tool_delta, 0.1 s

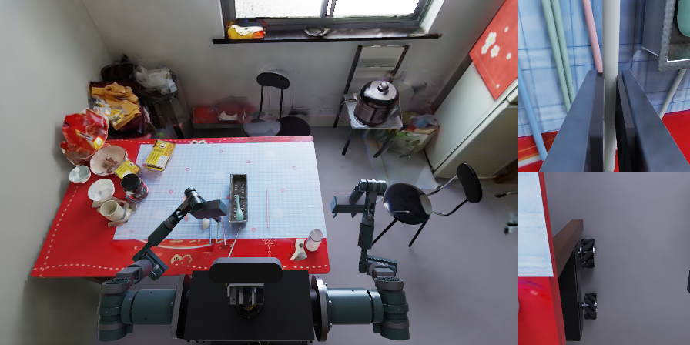R 374 1196 518, -2 100 1, 100 2 -1, 80. L -230 1239 520, 26 97 -1, 97 -26 0, 4. Camera 1320, -2 84 54, 100 2 0

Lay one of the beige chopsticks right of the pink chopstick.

R500500500500500500500 L501534483482500500498
